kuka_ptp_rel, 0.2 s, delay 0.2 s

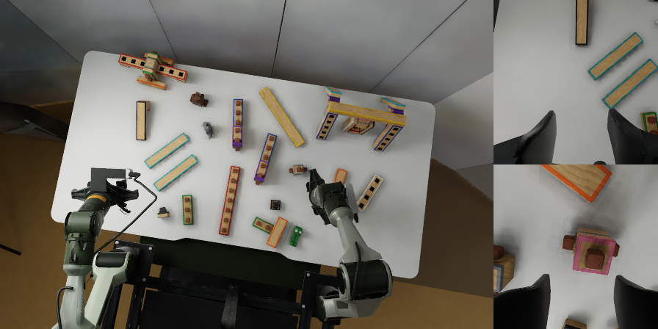R joints 16 105 -51 -2 40 83, 282 -227 73, -1 0 -100, -90 -43 1, 48. L joints 8 52 -38 1 52 -1, 216 341 227, 45 11 -89, 17 -99 -4, 46. Camera 210 -23 1295, 11 2 -99, 18 -98 0

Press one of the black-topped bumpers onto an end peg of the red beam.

R: PTP_REL {A1 2.48, A2 1.18, A3 -1.20, A4 0.15, A5 0.81, A6 -5.83}
R: GRIP(48.5)
L: GRIP(46.0)
